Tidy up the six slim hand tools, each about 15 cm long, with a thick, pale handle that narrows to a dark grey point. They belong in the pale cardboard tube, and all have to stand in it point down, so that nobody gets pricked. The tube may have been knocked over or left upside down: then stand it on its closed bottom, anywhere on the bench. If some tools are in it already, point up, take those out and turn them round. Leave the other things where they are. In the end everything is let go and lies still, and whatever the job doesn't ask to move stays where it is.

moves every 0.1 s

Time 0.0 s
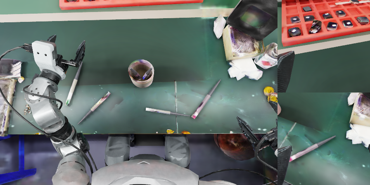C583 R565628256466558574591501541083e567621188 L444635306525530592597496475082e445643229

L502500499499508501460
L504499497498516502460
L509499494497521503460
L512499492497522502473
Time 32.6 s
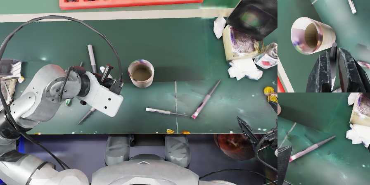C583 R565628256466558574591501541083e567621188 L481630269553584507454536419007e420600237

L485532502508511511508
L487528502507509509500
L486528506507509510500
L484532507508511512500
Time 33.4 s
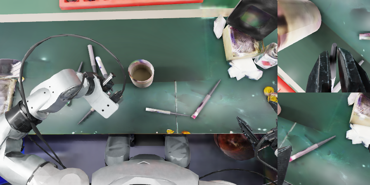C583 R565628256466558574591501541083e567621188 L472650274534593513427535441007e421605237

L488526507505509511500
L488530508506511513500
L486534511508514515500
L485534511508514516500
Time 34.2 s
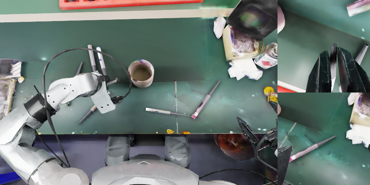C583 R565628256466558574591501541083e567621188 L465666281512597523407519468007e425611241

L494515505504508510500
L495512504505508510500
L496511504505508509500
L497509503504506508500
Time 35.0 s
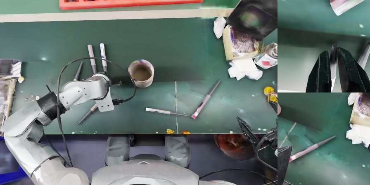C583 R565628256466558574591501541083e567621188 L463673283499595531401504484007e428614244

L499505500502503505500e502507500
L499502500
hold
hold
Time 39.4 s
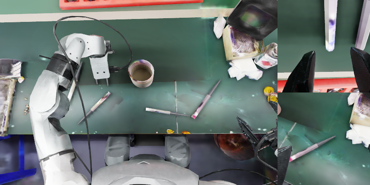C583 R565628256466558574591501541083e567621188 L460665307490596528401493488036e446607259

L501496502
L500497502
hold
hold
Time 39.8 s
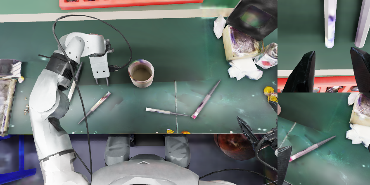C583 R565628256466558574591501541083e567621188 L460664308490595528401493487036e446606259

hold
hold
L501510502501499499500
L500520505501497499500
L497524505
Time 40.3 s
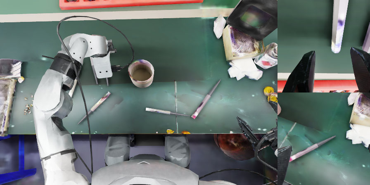C583 R565628256466558574591501541083e567621188 L462668309492596528401496486036e448608259

L493523504
L492518502
L492515501
L492510500500500502492
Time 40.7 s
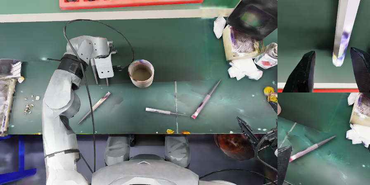C583 R565628256466558574591501541083e567621188 L461674310492595529401496485034e452610260

L494507499500500502492
L495504499499500502468
L496503499499500502471
L495503499499500502486
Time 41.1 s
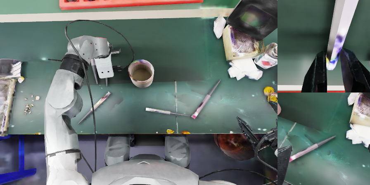C583 R565628256466558574591501541083e567621188 L461674310492596528401496485013e453611260

L496502499500500502489
L495502499500500502489
L497502499500500502489
L498495498
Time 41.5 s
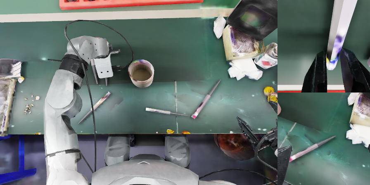C583 R565628256466558574591501541083e567621188 L460674310490595529401494485012e452610260

L498487499
L502473499
L508463500500501497490
L509471501500501496490
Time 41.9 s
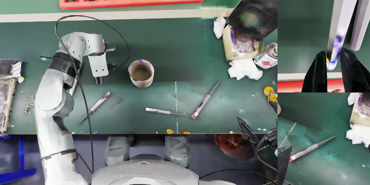C583 R565628256466558574591501541083e567621188 L457667310486595528402491484012e448607260

L511485501500501496490
L509495501500501497490
L507496502
L506495502
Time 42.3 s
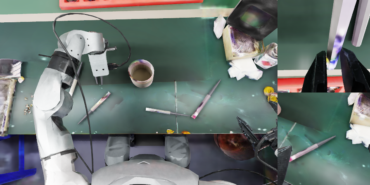C583 R565628256466558574591501541083e567621188 L458665309488595528401492485012e448606260

L506495502
L505496501
L503498501
L502499501
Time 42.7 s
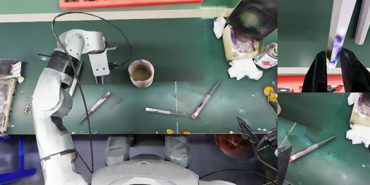C583 R565628256466558574591501541083e567621188 L459664309490595528401494485012e448606260

hold
hold
hold
hold
L500497500504506496490
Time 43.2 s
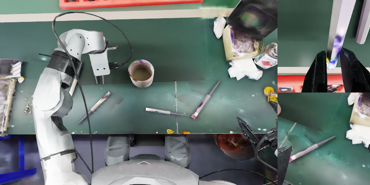C583 R565628256466558574591501541083e567621188 L460664310491595529401495486012e447606259

L500494501507511492490
L501491500510516489490
L505491500510517489490
L505488499511517489490
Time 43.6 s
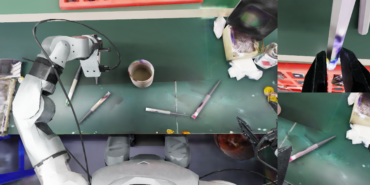C583 R565628256466558574591501541083e567621188 L459661310506592538400506499012e439604256

L507486499511517489490
L507483498512517489490
L508481498512516489490
L509478497513515489490
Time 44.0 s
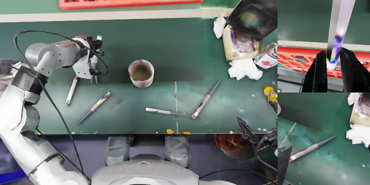C583 R565628256466558574591501541083e567621188 L460654309529583547405521522012e430602250

L511476496513515488490
L512473495514515488490
L514471494514515488490
L516468492514514488490
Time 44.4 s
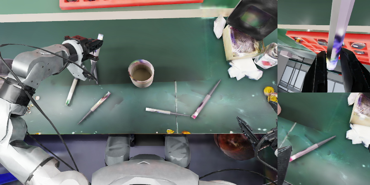C583 R565628256466558574591501541083e567621188 L463646308547572552412529539012e425600244

L518467491515514488490
L519466490515513487490
L521465490515513487490
L522463489515512486490
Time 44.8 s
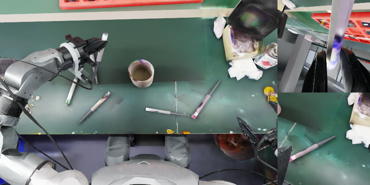C583 R565628256466558574591501541083e567621188 L470634303567552553427534559012e421599238

L522462488515512486490
L522463487515512486490
L523463486515512486490
L522465486515511485490
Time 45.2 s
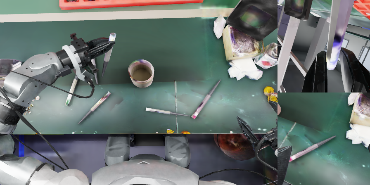C583 R565628256466558574591501541083e567621188 L478623299581531549442535574012e420599235

L522466485515511484490
L521468486514511484490
L521469486514511484490
L519473487514511484490
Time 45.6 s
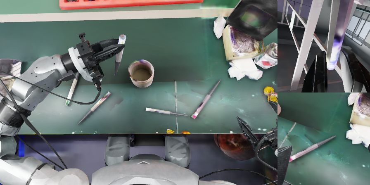C583 R565628256466558574591501541083e567621188 L486613294591508540460533585012e420602235

L517477488514510484490
L514482490513510484490
L510486491513510484490
L505492494512510484490
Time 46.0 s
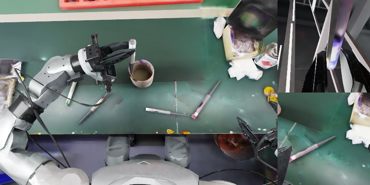C583 R565628256466558574591501541083e567621188 L492607289595484526479527594012e422608238

L501497496512509484490
L498503499508505490490
L496508501505501496490
L496512500
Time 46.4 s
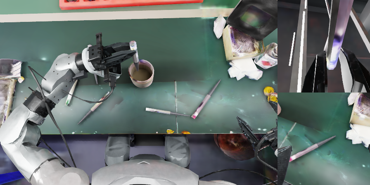C583 R565628256466558574591501541083e567621188 L493609289594471518488522597012e426615241

L498517500
L498522500
L498526500
L497528500
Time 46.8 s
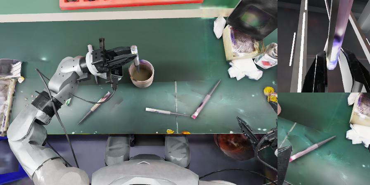C583 R565628256466558574591501541083e567621188 L493616289594471517489522597012e428619241

L497528500
L497530500
L497530500
L497527500
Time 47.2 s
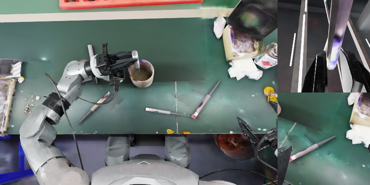C583 R565628256466558574591501541083e567621188 L492626289594470517489521597012e431624241

L497518500
L498515499
L498514498
L499515498
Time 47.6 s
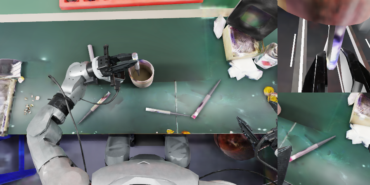C583 R565628256466558574591501541083e567621188 L492630290594470518488521597012e434627242

L498513498
L499512498
L499512498
L499512498
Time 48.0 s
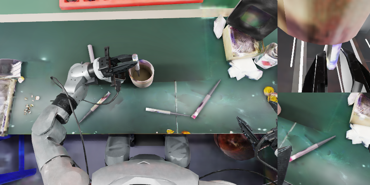C583 R565628256466558574591501541083e567621188 L492634290594470518488520597012e436628242

L498512498
L499508497
L499505497
L499503497
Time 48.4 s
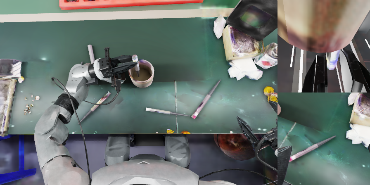C583 R565628256466558574591501541083e567621188 L492636290594470518488520597012e437630242

L499503497
L500503497
L500503497
L500502498
hold
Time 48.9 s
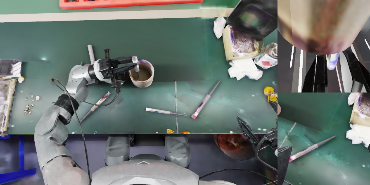C583 R565628256466558574591501541083e567621188 L492637289594471518488521597012e437630242

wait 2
L500500500500500499514
L500500500500500499512
L500500500500500500508
hold
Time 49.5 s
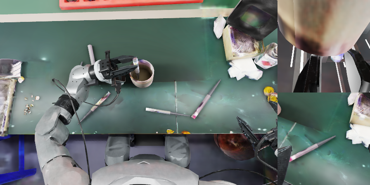C583 R565628256466558574591501541083e567621188 L492637289594470517489521597022e437630241

hold
hold
L489500498
L478500496
L478500497493497503514
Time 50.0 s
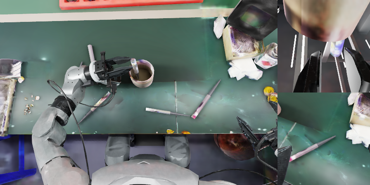C583 R565628256466558574591501541083e567621188 L487637289594472518487521597025e434629240

L484501500487493506514
L491502501483493507507
L496503501482493507500
L494505503482492508500
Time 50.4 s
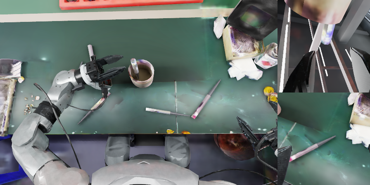C583 R565628256466558574591501541083e567621188 L482638290594487532475536590035e426622236

L493506503481491508500
L492508505481491508500
L491508506482490508500
L489509508482490508500
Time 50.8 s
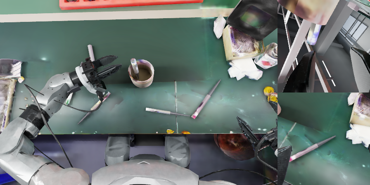C583 R565628256466558574591501541083e567621188 L478641291590507544459550576035e421615233

L487510509482489508500
L486510510482489508500
L484511510483489508500
L483512510483489508500
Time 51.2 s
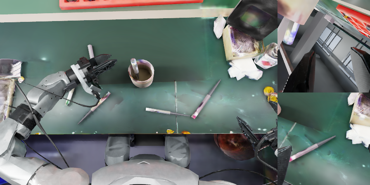C583 R565628256466558574591501541083e567621188 L473645295582526552444558559035e420610233

L481512511483488509500
L479512511483487509500
L478513512483487510500
L476514512484486510500
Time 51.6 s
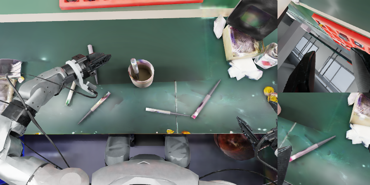C583 R565628256466558574591501541083e567621188 L468649298571544555431560541035e420607234

L475514512484486510500
L475514512484486510500
L475513512484487511500
L474514511485487511500
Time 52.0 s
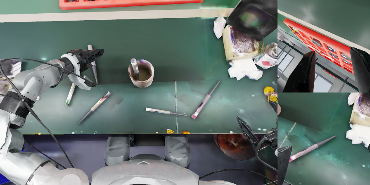C583 R565628256466558574591501541083e567621188 L460654303553565554417553517035e422605238

L474514510485486511500
L474513510486486512500
L477511509487487512500
L483508505491491508500
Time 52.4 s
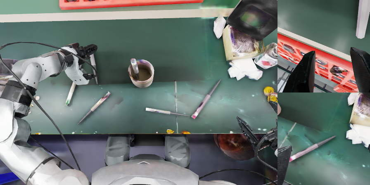C583 R565628256466558574591501541083e567621188 L453658306535580549409541498035e425605244

L485507504491492507500
L486506505492492508500
L488505505492492508500
L489503503495494506500
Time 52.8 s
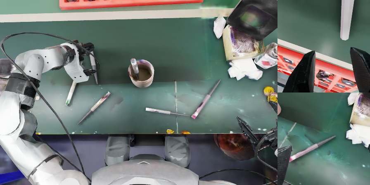C583 R565628256466558574591501541083e567621188 L450661307524586544406532489035e428605247

L492503503495495505500
L493504503495495505500
L493505503495494506500
L492505503495494507500
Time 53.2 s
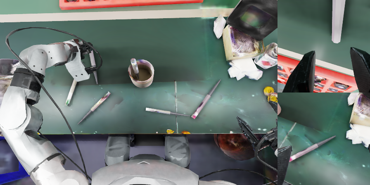C583 R565628256466558574591501541083e567621188 L448663308515591539405523481035e432605250

L494503503496495505500
L495500503498497502500
L496498502
L498497502
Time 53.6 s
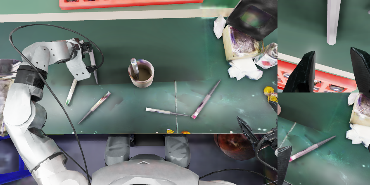C583 R565628256466558574591501541083e567621188 L447664308511592537404520478035e433605252

L499497502
L499497502
L499498502
L499498501
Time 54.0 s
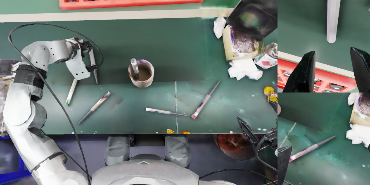C583 R565628256466558574591501541083e567621188 L446664308511592537405520478035e434605252

hold
hold
hold
L502510504
L505520508
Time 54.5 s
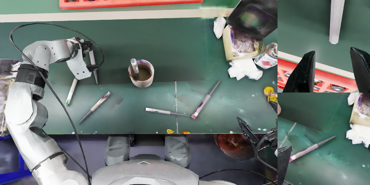C583 R565628256466558574591501541083e567621188 L449665309513592537405522478035e435606253

L501524508
L493524504500498503500
L492519502500498503500
L495515501
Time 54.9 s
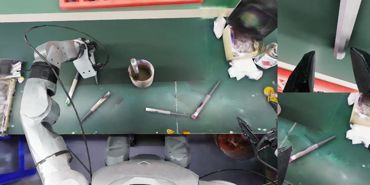C583 R565628256466558574591501541083e567621188 L449672311512592538405522478035e440609255

L495510500500499502493
L495507499499500502493
L496505498499500501468
L496504498499500502471
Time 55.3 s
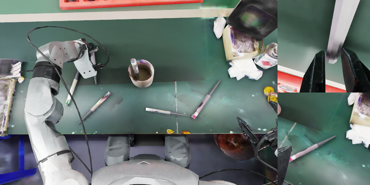C583 R565628256466558574591501541083e567621188 L449674312512592538405521477015e441610256

L497502499500500501486
L497502499500500502488
L498502499500500501488
L499502498499500501488
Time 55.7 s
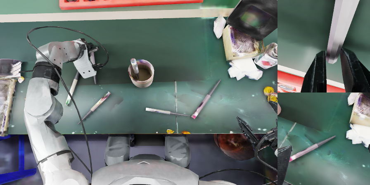C583 R565628256466558574591501541083e567621188 L448674312511592538405521477013e441610256

L499494498
L499487498
L502473499
L507461502
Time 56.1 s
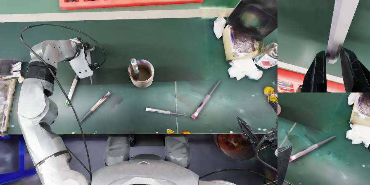C583 R565628256466558574591501541083e567621188 L446668311507593537405517475013e439608255

L508471502501501497490
L509486501501502497490
L507495501
L505496502
